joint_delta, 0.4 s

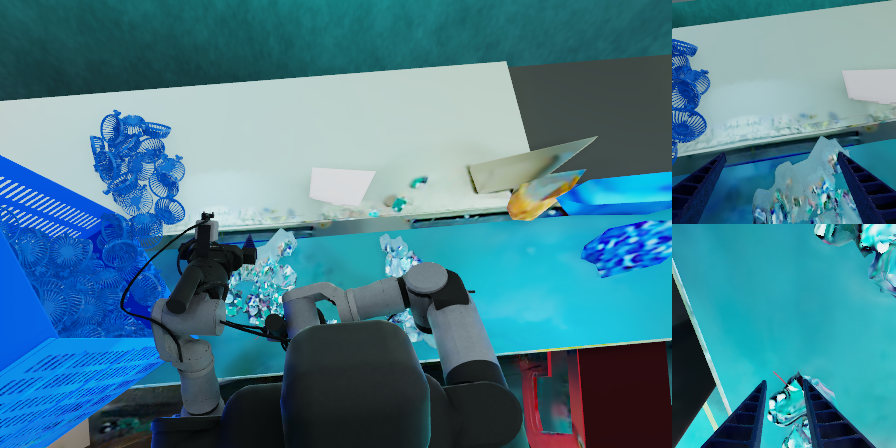R joints -68 -13 82 -94 -59 85 -74, 202 41 28, -5 2 -100, 99 -13 -6, 34. L joints -9 10 8 -137 15 84 93, 440 225 226, 80 -12 -59, -16 -99 -2, 103. Camera 78 -14 1220, 35 -2 -94, -9 -100 -1

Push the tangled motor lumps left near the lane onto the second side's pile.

R478442543440494523417499
